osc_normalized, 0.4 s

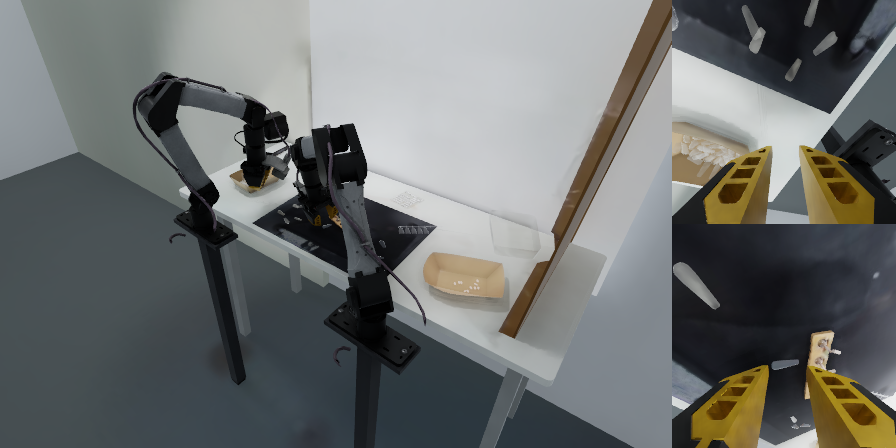R 245 51 27, 20 -9 -98, 93 -29 21, 36. L 185 264 87, -1 0 -100, -88 -47 1, 25. Camera -539 -682 777, 61 54 -58, 66 -75 -1

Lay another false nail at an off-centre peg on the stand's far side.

[-0.007, -0.111, 0.206, 0.090, 0.047, -0.412, 0.11, 0.000, 0.000, 0.000, 0.000, 0.000, 0.000, 0.47]
